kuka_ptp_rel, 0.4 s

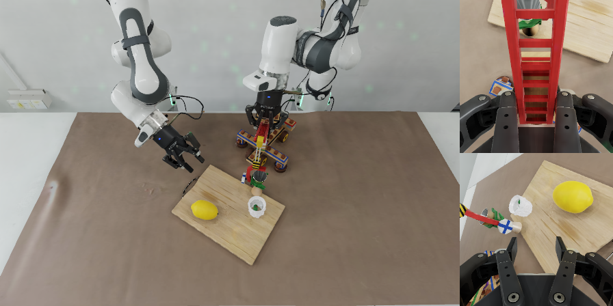R joints 27 -3 -8 -138 98 150 -67, 545 -154 146, 45 69 -56, 21 -70 -69, 56. L joints -55 -9 13 -126 14 135 -33, 472 70 222, 32 -7 -94, -25 -97 -1, 32. Camera 1043 -50 897, -59 1 -81, 1 100 1

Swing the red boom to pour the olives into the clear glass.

R: PTP_REL {A1 -2.19, A2 -1.41, A3 -0.32, A4 1.56, A5 -27.24, A6 -1.19, A7 11.72}
R: GRIP(56.0)
L: GRIP(0.3)
